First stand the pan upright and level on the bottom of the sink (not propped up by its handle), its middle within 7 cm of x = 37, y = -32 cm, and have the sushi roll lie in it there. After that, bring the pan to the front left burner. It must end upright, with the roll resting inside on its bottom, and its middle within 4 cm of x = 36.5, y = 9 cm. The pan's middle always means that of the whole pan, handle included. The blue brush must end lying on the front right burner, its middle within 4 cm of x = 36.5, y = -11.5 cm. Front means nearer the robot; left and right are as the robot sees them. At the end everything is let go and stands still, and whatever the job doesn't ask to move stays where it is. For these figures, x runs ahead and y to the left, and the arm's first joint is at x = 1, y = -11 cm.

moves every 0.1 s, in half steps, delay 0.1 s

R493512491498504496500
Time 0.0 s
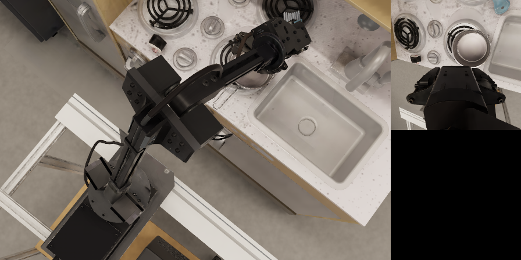C580 R527678319473595514418470549051

R486526479493506491500
R470552461486514479500
R460570448479522470500
R461570458479518474500
R469564477484510480500
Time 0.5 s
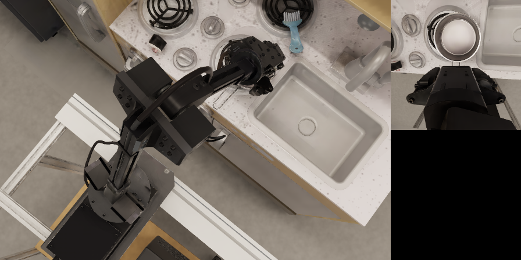C580 R524690310493600506425491566051

R479548490489504489500
R483536494492500497500
R489522495
R489512495
R491508495
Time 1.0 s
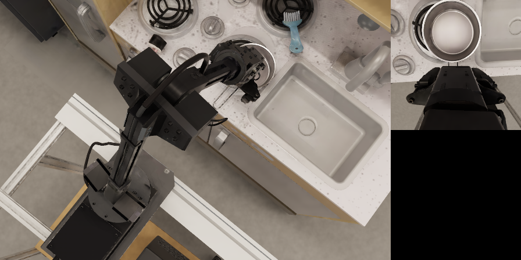C580 R522695310500600502427499568051

R493506495
R493506495
R493508495
R496506496
R498502498
hold
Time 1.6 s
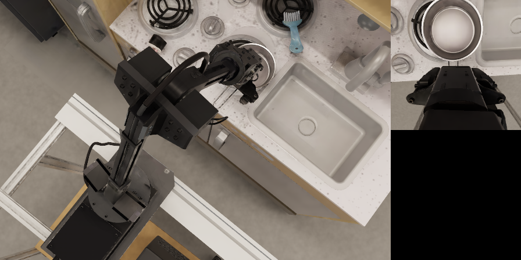C580 R522696309500600501427499568051

hold
R498510500
R496520500
R494530501
R492536501
R492530501
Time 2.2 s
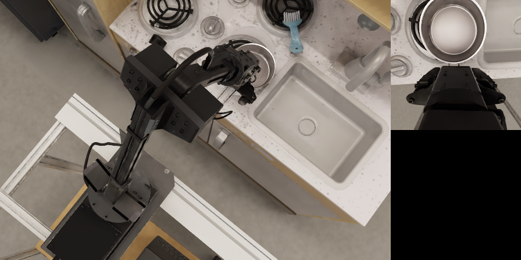C580 R521700310501600501427500568051

R494526499
R496516500
R498512500
R498506500
hold
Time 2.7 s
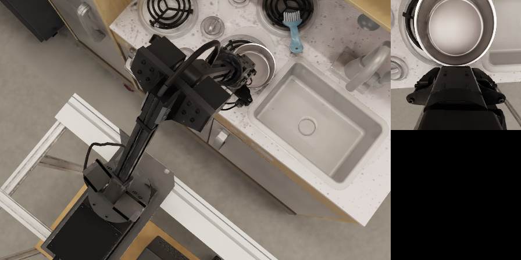C580 R520705310500600500426500568051

hold
hold
R500500502500502500460
R500500500500502500460
R500500500500500500464
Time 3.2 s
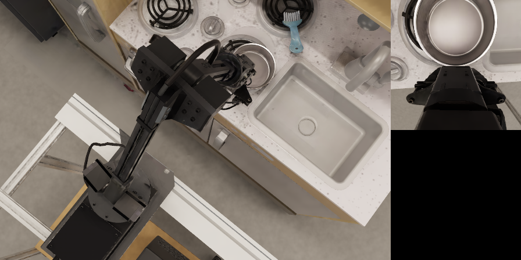C580 R520705310500600500427500568019

R502500500500500500482
R500500500500500500482
R500500502500500500482
R500500500
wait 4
R500486500
R502472500
R516460498502510500490
R532450497502518498490
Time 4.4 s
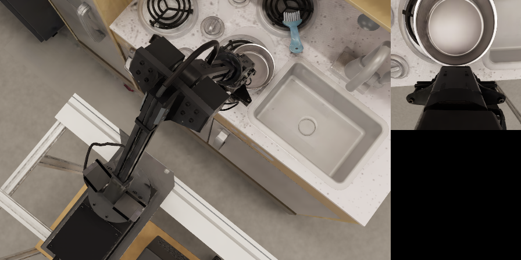C580 R519703309498600499427500568019

R560462494502542498490
R582478493504560496490
R589490488503568494490
R583496483502570498490
R578502480500570500490
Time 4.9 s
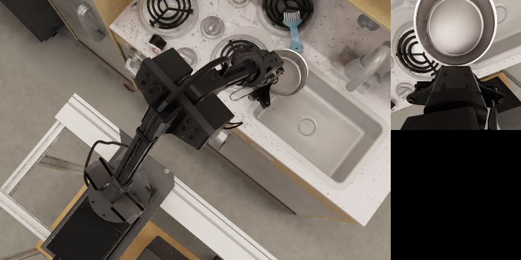C580 R532697308499600500462499592019

R578502482502570498490
R578502482500570498490
R580502481500570498490
R575518482502564498490
R567534483500558500490
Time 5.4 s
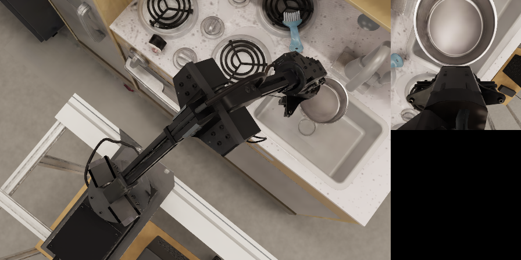C580 R551699305500600501528499596019

R543560485500540500490
R523578489500522500490
R509580493500510500490
R506576497
R506562499
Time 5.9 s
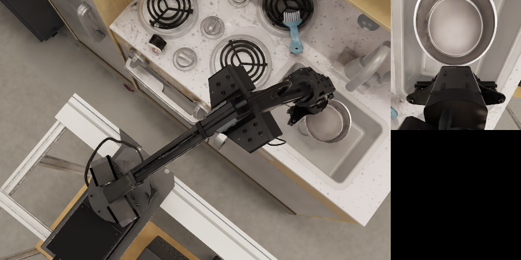C580 R556714303499600500546500589019

R508554499
R508542499
R508532499
R510520501
R510512501
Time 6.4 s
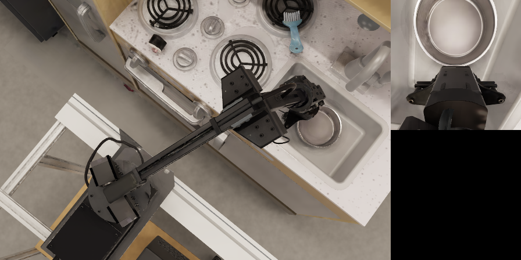C580 R556726303498600500546501589019

R508504501
R506500499
R506500499
R508500499
R506500499
R504500500
R504500500
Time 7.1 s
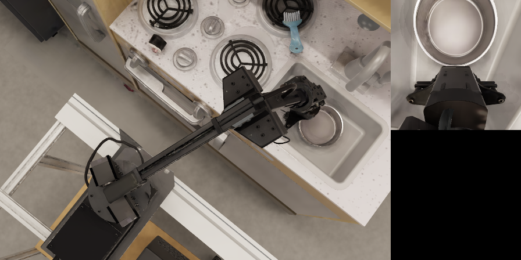C580 R557727304499600500546500589019

hold
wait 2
R502500500500500500533
R502500500500500500533
R500500498500500502525
R500498500500500500506
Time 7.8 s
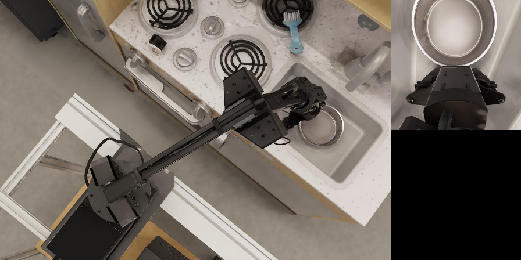C580 R557727303499600501547500588047

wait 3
R500484500
R500472500
R498442498
R498408500
R494390503500490500500
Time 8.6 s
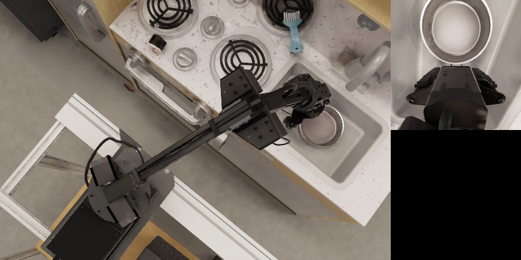C580 R558718304499600501547499588050

R489386507500482498500
R466408518500472498500
R446432524500464498500
R415462535500454500500
R393480552500444500500
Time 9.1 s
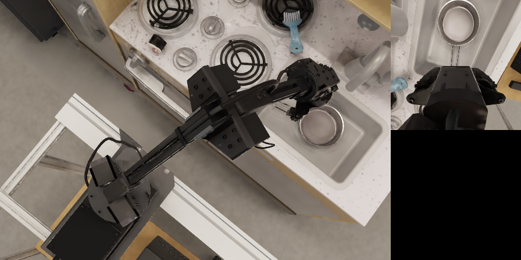C580 R552699305500600501532499595050

R380492559498434502500
R378494561498428500500
R376496562500428500500
R374498560500426500500
R374498560500426500500
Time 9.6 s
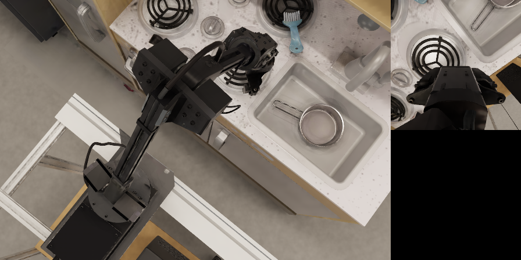C580 R523697319499600501473499596050

R371498558498424500500
R371500554498430500500
R371500552500432500500
R384502545500442500500
R396504539500452500500
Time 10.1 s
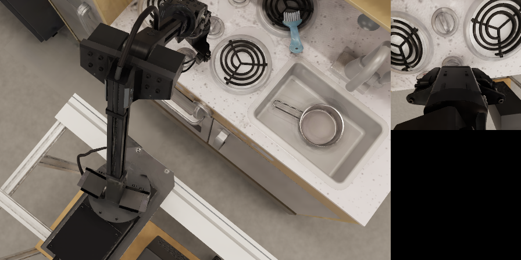C580 R498697331499600500430499572050

R419512529498464500500
R436518525500472498500
R463522512498480498500
R482522504498488500500
R494514503500494500500
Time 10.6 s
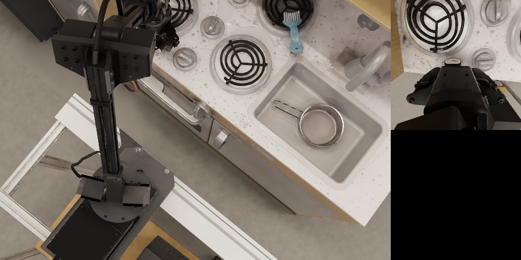C580 R483700337499600499416499554050

R496506500
hold
hold
R496516502
R494530503
R492538499
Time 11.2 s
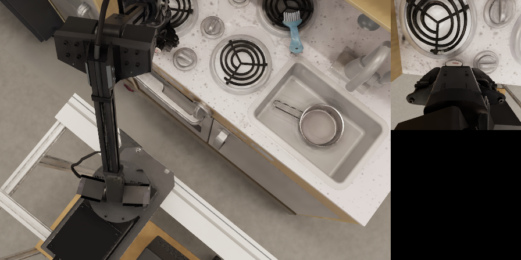C580 R483703337499600500415499553050

R492540497
R492532499
R494520499
R496510500
R496504500
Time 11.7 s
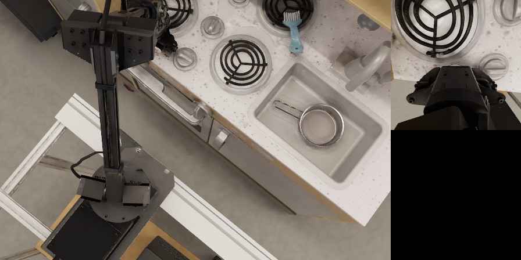C580 R482709337499600499415500552050

hold
hold
hold
R498500502500498500460
R498500500500500500460
R500500500500500500465
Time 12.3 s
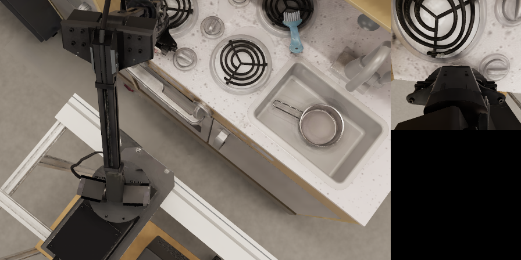C580 R482710337499600499414500552033

R500500500500500500468
R500500500500500500468
R500500500500498500468
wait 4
R500486500
R500472500
R508450497500506500490
R517434492500510500490
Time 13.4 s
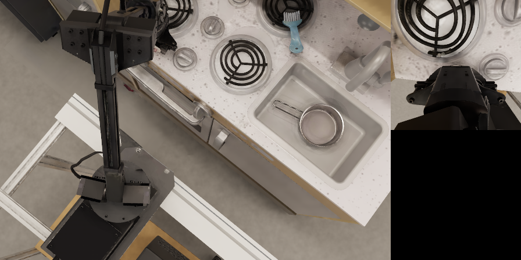C580 R482706338499600499414500552033

R548444481504518500490
R570462462502526500490
R601484445498540500490
R620496439498548500490
R626504432496556500490
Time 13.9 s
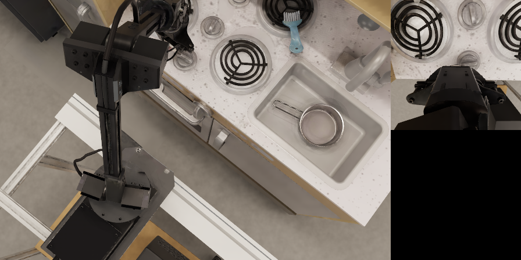C580 R494698332499600501424499565033

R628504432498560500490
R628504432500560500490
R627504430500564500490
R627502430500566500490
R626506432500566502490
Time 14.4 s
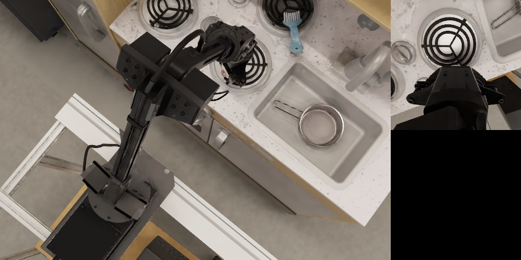C580 R523698319500600501460499592033

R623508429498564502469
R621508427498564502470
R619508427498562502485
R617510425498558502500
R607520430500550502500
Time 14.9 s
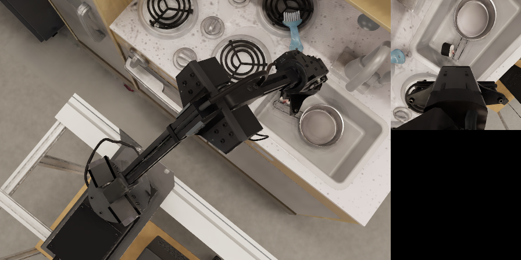C580 R555699304501600501514499599000

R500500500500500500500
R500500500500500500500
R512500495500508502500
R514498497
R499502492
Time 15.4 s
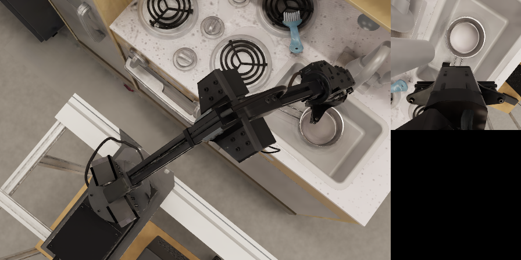C580 R561699303502600502520498598000

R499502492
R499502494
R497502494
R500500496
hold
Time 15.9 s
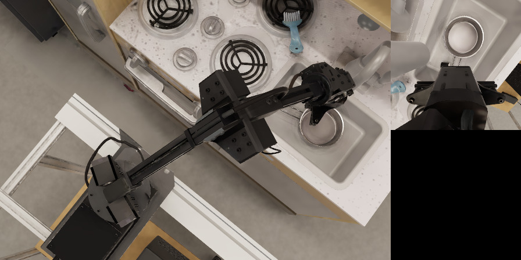C580 R561700302502600501521498598000

hold
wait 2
R500514500500504500534
R498528500500508500534
R494558499498520502523
R492578499498530502505
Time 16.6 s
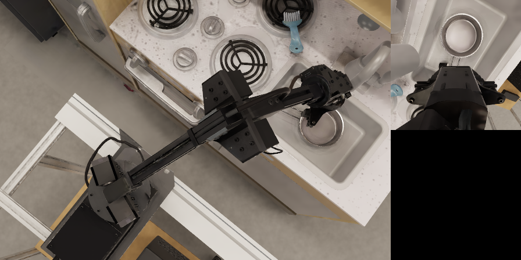C580 R560703302500600501527499596030

R490578499498526502500
R492566499498520502500
R496544502500512502500
R498528504
R500512504
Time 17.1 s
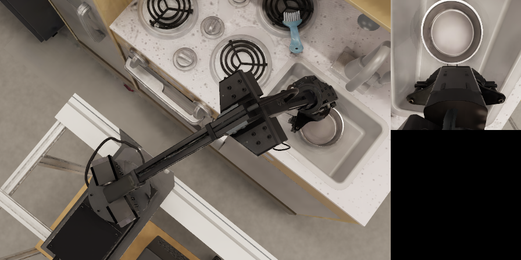C580 R558718301497600500544501590033

R502504504
R503500506
R503500506
R503500506
R502500504
hold
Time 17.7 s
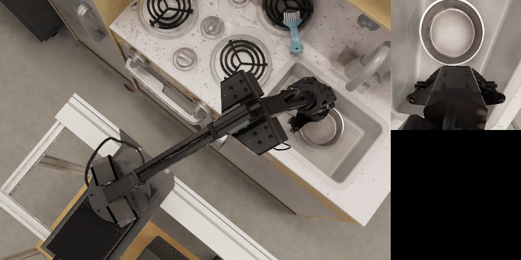C580 R558719301498600500544501590033

hold
hold
R499508508
R498518516500500496500
R497526512
R498530502
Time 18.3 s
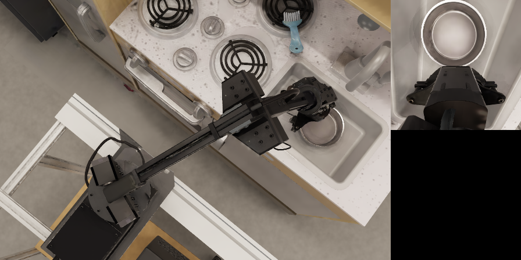C580 R560720302501600501547499588033

R494530501
R488530497496498504500
R483526494497498506500
R481522492497498506500
R483522488495498507500
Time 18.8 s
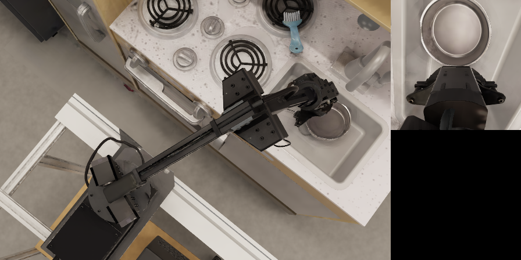C580 R562723305503600502546496589033

R489510493
R493502495
R493502495
R496502496
R496502496
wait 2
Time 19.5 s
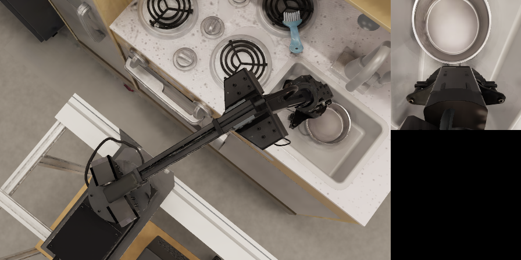C580 R560725304501600501546499589033

hold
hold
R500498502500500500467
R500500500500500500467
R502500500500500500482
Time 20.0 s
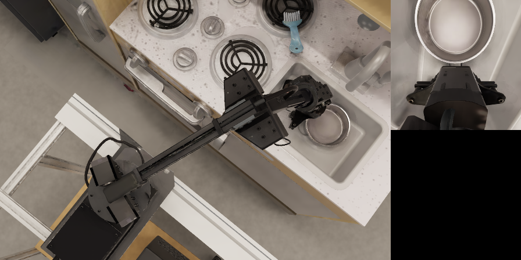C580 R560725304501600501546499589019

R502498502502500500482
R500500502502500500482
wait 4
R493498493500484500490
R484494486500470500490
R486498485500476500490
R489502489500486500490
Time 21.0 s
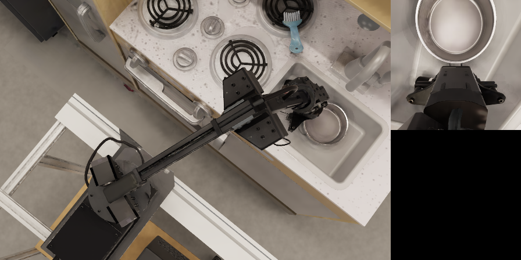C580 R557725303500600501534499594019

R495502492500492500490
R498502496
hold
hold
R500500498500500500527
R500500498500500500527
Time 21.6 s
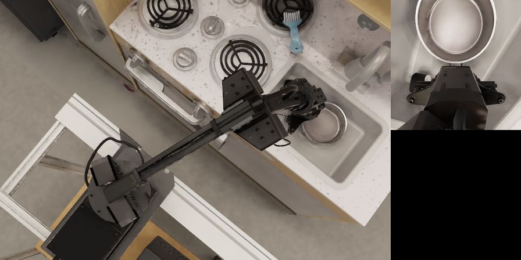C580 R557725302501600501529499596021

R500500498500500500520
hold
hold
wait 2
R502484500
R500468502
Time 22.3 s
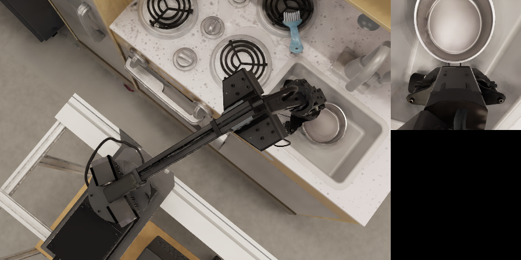C580 R556726301500600500529500596044

R501452510504502498500
R504438520508502495500
R505456550527510489500
R505478580544516483500
R502500572540516484500
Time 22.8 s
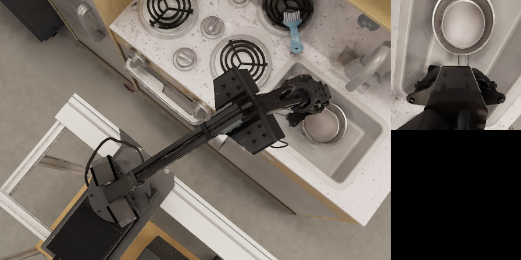C580 R558716307506599515536484592044

R498512559533512486500
R496518537521506492500
R491524513510504497500
R490520503
R494510501
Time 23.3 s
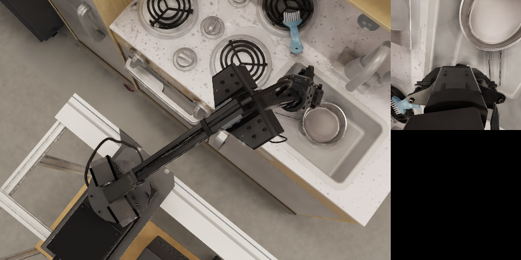C580 R559717317519591536540459582044

R496504502
R496502502
R496502502
R496504502
hold
R496502502
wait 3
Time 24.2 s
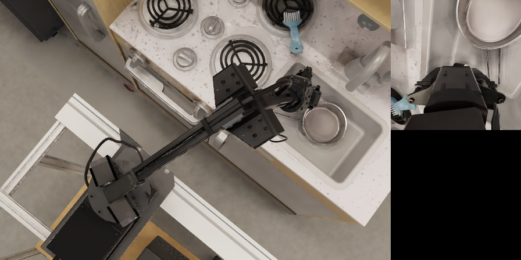C580 R559718317518591536541460582044

hold
R496508504
R493516507
R493520507
R496522504
R500518502
R502516502
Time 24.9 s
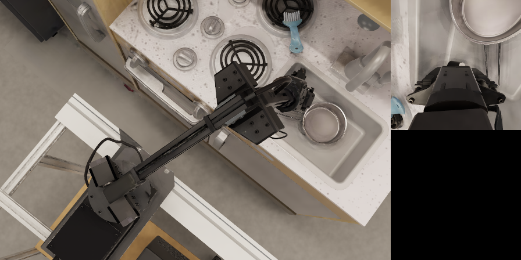C580 R556724317517592535541461582044

R504508504
R507504505
R509498505
R509496505
R509498505
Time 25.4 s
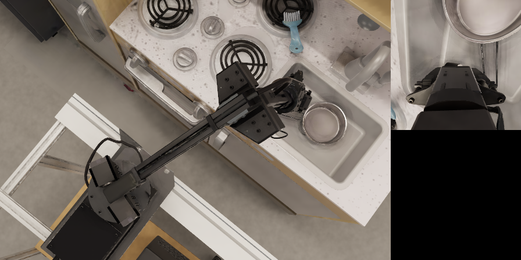C580 R556725317516592535541461582044

R509498505
R504498504
hold
hold
hold
R502500502500500500460
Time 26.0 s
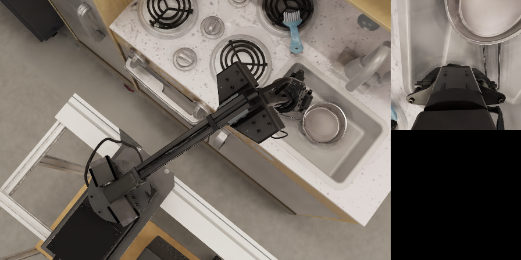C580 R556725318517592536541461582044

R500500500500498500460
R502500500500500500467
R500500500500500500467
R500498498500500500467
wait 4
R500490500
R500480498
R499458494
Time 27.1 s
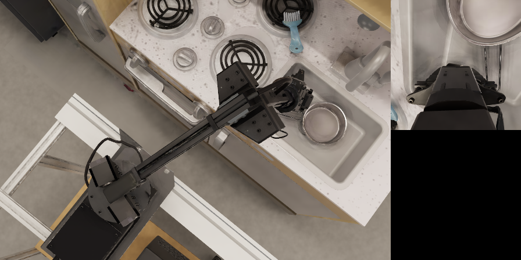C580 R557725318517592535540461583034

R503438492500500500490
R514440482498498502490
R523450473494496503490
R538472456490494503490
R558484438488496505490
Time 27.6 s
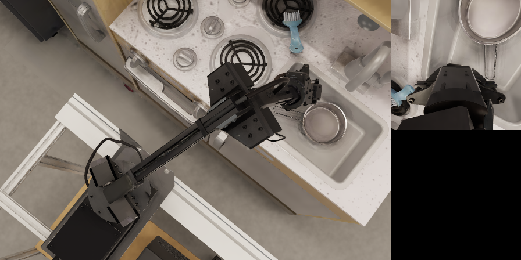C580 R558714314511594531534467588034

R573490428488498503490
R572496424486498503490
R557512432488500505490
R546524441492502505490
R528538459494502505490
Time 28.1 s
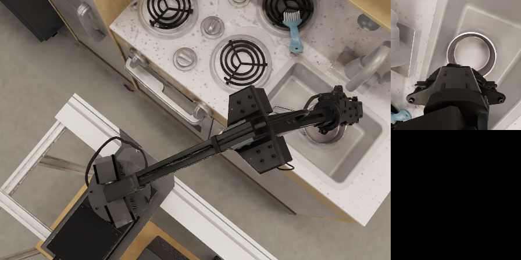C580 R573713300509597522531476592034

R515548472
R504548485
R499542492
R501528494
R502518496
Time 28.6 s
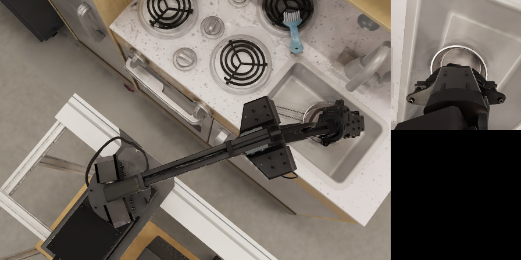C580 R574723297506598520533479592034

R504508496
R504502496
R504500498
R506500497
R504500496
R504498496
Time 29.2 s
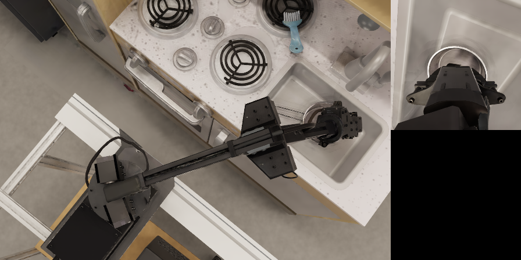C580 R575724297506598520533479592034

R504500498
hold
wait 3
R500500500498500500514
R500500500498500500513
R500500500500500500510
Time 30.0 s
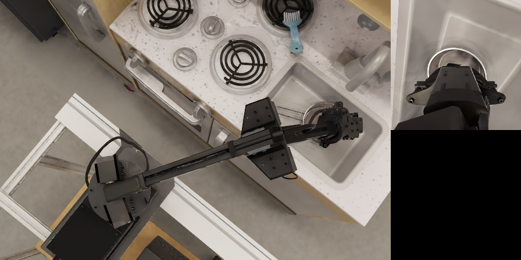C580 R575724297507598520533479592039

hold
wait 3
R498488500
R500474500
R492458503
R486446503498500502500
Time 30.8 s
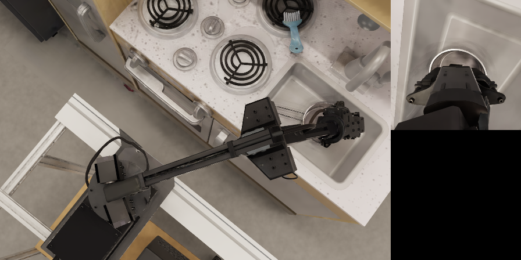C580 R576722297508598521532478592045

R461460512490498505500
R442476522485496506500
R427490528481494508500
R418496541479490508500
R436508537485490506500
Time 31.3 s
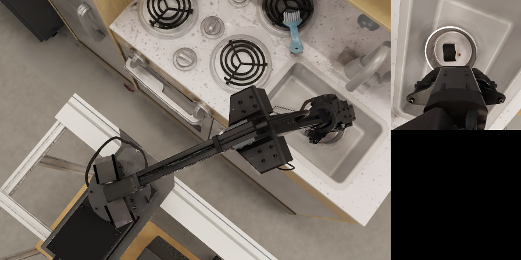C580 R565716297502600508534492594045

R455518527490492503500
R475520515492496503500
R483522506494498505500
R490514503
R492508501
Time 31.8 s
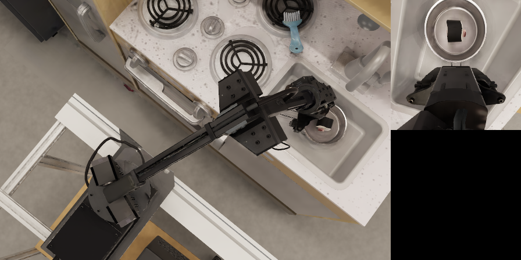C580 R558719301500600501531499595045

R494502501
R496500500
R496500502
R496500502
hold
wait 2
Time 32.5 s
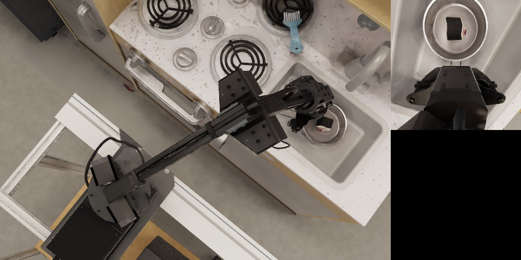C580 R558719302500600501531499595045

hold
R498514500
R498524500
R498532500
R500534504
R503524506
R502516504
